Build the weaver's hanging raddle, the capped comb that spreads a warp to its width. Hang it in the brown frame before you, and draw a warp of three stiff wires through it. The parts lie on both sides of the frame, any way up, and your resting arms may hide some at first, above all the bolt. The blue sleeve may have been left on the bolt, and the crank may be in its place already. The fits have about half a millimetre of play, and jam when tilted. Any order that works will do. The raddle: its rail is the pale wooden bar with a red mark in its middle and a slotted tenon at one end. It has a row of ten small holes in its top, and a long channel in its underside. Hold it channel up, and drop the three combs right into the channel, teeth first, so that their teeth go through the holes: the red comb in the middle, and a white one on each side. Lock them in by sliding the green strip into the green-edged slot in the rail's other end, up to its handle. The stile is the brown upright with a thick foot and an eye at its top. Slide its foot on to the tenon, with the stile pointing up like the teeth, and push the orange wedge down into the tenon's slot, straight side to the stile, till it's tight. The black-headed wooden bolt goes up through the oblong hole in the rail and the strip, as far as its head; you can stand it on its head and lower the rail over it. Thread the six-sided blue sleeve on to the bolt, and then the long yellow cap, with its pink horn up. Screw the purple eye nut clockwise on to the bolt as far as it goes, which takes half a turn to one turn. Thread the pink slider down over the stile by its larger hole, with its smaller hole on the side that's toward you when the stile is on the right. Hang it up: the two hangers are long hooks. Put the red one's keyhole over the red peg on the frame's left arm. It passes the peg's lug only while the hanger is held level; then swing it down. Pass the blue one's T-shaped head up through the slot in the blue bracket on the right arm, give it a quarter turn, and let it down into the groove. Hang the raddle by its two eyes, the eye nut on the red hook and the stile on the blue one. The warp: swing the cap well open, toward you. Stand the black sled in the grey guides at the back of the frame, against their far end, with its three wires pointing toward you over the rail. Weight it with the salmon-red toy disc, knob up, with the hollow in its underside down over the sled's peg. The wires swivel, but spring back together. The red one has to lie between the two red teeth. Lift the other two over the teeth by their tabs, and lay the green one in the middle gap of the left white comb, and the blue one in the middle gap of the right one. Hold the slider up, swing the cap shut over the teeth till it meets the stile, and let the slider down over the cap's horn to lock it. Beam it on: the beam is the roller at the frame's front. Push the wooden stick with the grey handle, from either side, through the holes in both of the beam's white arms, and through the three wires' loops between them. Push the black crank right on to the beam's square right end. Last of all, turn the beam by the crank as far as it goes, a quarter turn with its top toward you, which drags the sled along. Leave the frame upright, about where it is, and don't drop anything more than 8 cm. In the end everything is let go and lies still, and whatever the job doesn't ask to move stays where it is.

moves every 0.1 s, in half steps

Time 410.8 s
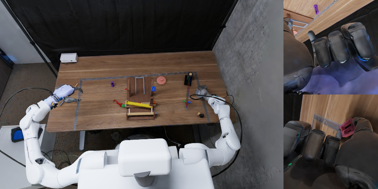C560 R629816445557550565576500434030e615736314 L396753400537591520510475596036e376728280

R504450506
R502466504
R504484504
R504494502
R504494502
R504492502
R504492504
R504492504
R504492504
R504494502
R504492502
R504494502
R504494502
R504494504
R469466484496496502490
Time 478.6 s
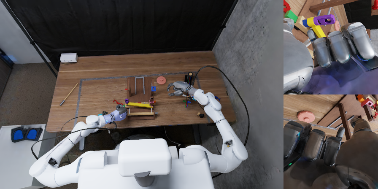C560 R547774419452588496510501400021e619733302 L459792393487558581596486525031e377729282

R552470505502496500500e514470503 L472506509486486491500e508514490
R568462511504498500500 L463508512484482491500e508514492
R544478508 L473502513492488494500
R542476504506498498500 L477504515492490494496
R550466498510494498500 L475508515487486489500
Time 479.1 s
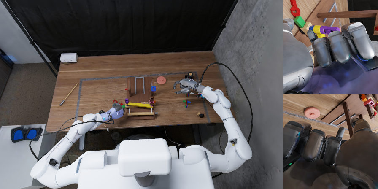C560 R560766419452588498514505401021e622727303 L453794394483569571591482538031e378732281

R564456503512496499500 L467508522484482491500
R544474504506500500500 L477504517490488496500
R542478498508498498500 L483504519492488496500
R553472489514494495500 L483508521486486491500
R567462489518494493500 L477512525485484489500
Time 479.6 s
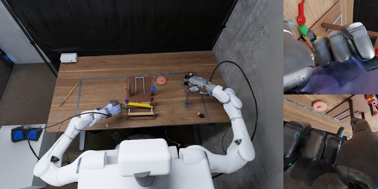C560 R571759418453588504518514403021e623725302 L448796398480577561585482550030e379734284

R544476494510498496500e498504496 L483508517490490494500
R547486490508498492500e498506494 L489512517490488496500
R557484483515496489500 L493514522484484493500
R571474483519496489500 L491516528482484491500
R547486490510498494500 L493510520490490496500
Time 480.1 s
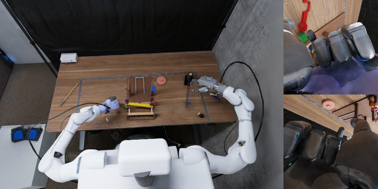C560 R586752414460591514524525406021e624724300 L445799404478585548576484563030e382738291

R518498499 L497516526486486493500
L506524534477478489500
L510528545474474491500
L516528539478478493500
L517524529484486495500
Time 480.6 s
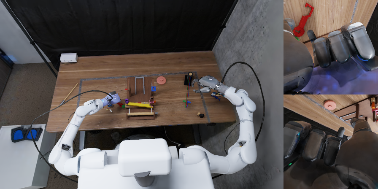C560 R587752414461591515524526406021e624724300 L446804412478594527562492578030e389745301

L517518523488488495500
L517514519490490498500
L517512515492492498500
L513510513494492498500
L511510513494494498500
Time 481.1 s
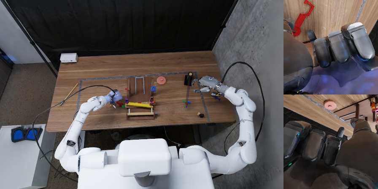C560 R587752414461591515524526406021e624724300 L449807415478596518556497583030e393748307

L513510511494494498500
L512508511494494498500
L513508511494494498500
L508504508
L506502504
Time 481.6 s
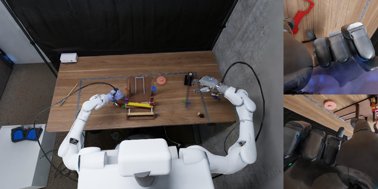C560 R587752414461591515524526406021e624724300 L451809417478597513552500585030e396750310

L504502502
L504502500
hold
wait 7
L496514504
L494528506
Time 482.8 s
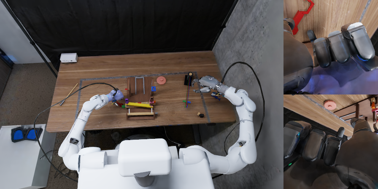C560 R587752414461591515524526406021e624724300 L451811418478597513552500585030e397750311

L494524502
L496518502
L496518504
L496520502
L496514502
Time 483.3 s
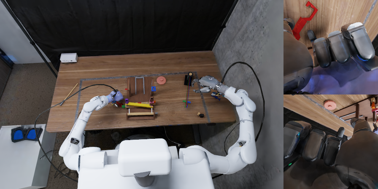C560 R587752414461591515524526406021e624724300 L450815418478597513552500585030e397750311

L496512504
L496514504
L498512502
L502508500498502502487
L504506498498502502487
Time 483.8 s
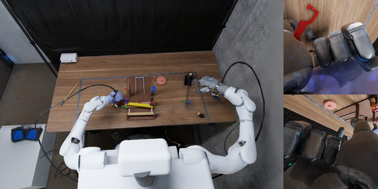C560 R587752414461591515524526406021e624724300 L450818419478597513552501585019e398751312

L502504498
hold
hold
hold
L500502500500500500483
L500502500500500500483
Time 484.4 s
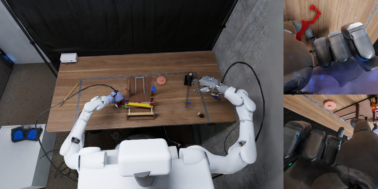C560 R587752414461591515524526406021e624724300 L450819419478597513553501585008e398751312

L500500500500500500494
L500500500500500500494
L500500500500500500494
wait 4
L500486500
L500470500
L500458502
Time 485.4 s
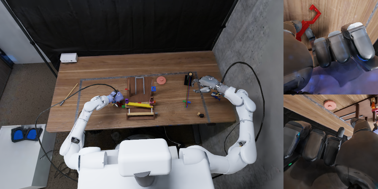C560 R587752414461591515524526406021e624724300 L451817418478597511553502585008e398750312

L498454506
L498468508
L498482508
L496490504
L498492504
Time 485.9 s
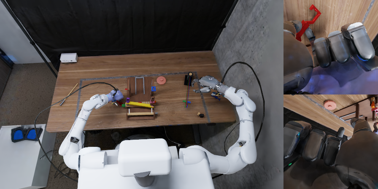C560 R587752414461591515524526406021e624724300 L450812418478597512553502585008e397750312

L498492504
L498492504
L498492504
L498492504
L498494504
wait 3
Le478480503
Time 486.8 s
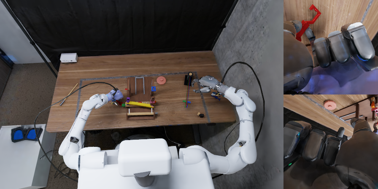C560 R587752414461591515524526406021e624724300 L450811419478597512553501585008e396748313

Le460458508
L502504498e455448514
L506510492e459446516
L506512490e463442520
L504510492e477462515
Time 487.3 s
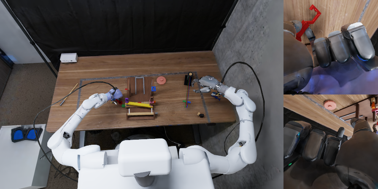C560 R587752414461591515524526406021e624724300 L449810420478597513552500585008e386736316

L504512490
L504510490
L502504496
L502504498
L502504498
L502506496
L502506496
L502506496
L502506496
L502506496
L500504498
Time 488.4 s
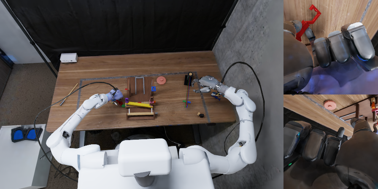C560 R587752414461591515524526406021e624724300 L450811419478597513553501585008e385734317

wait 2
L486478495490488492494
L474452491481478485494
L458434498479474485494
L464430500479476483494
L468428500481476483494
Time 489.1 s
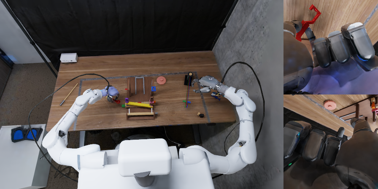C560 R587752414461591515524526406021e624724300 L445799415492599491537512592008e382730316

L468428500481474483494
L474426499479476481494
L478424499479476481494
L478424501479476481494
L482424499479478479494
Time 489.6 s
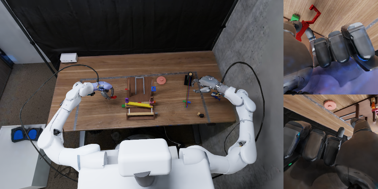C560 R587752414461591515524526406021e624724300 L441781413515594470521527594008e380724316

L488424501479478479494
L490424502479478479494
L496424500479478479494
L498426500477480479494
L504428500477482479494
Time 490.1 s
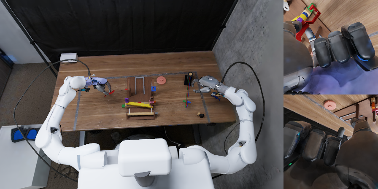C560 R587752414461591515524526406021e624724300 L441765411537582457512542590008e379721317

L508430502477480477494
L514434501475480479494e495476512
L516438499475482479494e495472514
L516448497473484483494
L518456497471484483494
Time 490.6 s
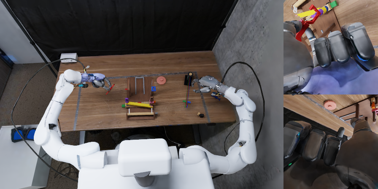C560 R587752414461591515524526406021e624724300 L446748411561559447508562578008e379716321

L526460499469482482494
L526466499469482484494e501476520
L528476497469484486494e499474518
L520488499468482490494
L524496499466480492494
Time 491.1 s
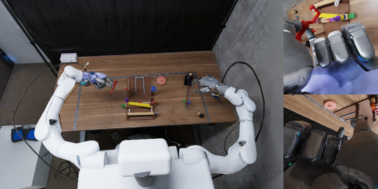C560 R587752414461591515524526406021e624724300 L452741410576534445505581558008e380713326

L526500499466480494494
L526506497468482494494
L526514497468480496494e505486516
L522522499468478498494e503486514
L514530499468478502494
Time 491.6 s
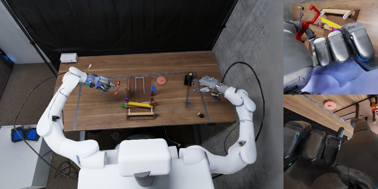C560 R587752414461591515524526406021e624724300 L458744410587516453500595532008e382711331

L516536497468478502494
L518536497470478505494
L514538499472478505494
L510532498478480503494
L502530502482484505494
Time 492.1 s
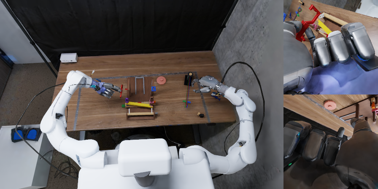C560 R587752414461591515524526406021e624724300 L463752409594508467494600508008e384712334

L494530504486486507494
L496528502488488507494
L494524500492490506494
L494520502492492504494
L496518500492492504494
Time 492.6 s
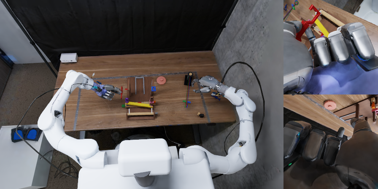C560 R587752414461591515524526406021e624724300 L464758409596509475490600498008e384707335

L498516500492492504494
L498514502494494504494
L496510502
L496504500
hold
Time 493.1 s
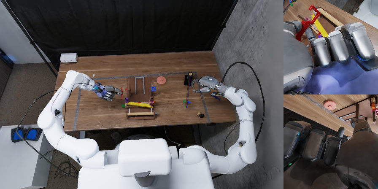C560 R587752414461591515524526406021e624724300 L463760409597510477489599494008e384706336

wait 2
L504498500
L512498501
L510498500502500498494
L512498501e496480500
L514500499502502498494e494474500
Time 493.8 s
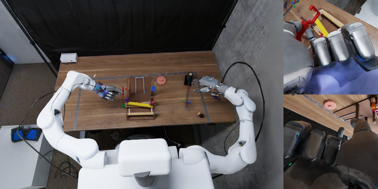C560 R587752414461591515524526406021e624724300 L466759410597509478490599495008e383704336

L506504498
L502504496
hold
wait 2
L504500498
L508500498
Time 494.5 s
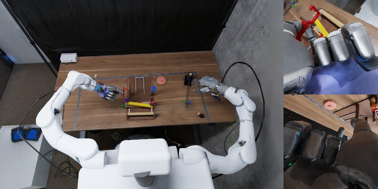C560 R587752414461591515524526406021e624724300 L467760409597509477490599495008e383702336

L512500499
L514500499e500480504
L516500499e500476504
L510504498
L512500499
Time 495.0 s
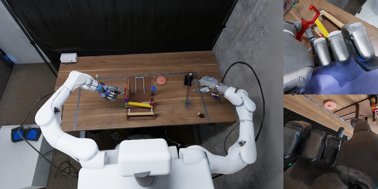C560 R587752414461591515524526406021e624724300 L469760409597509477490599495008e383700337

L514500499
L516500499
L516500499e502482506
L510500498e500480504
L504502498
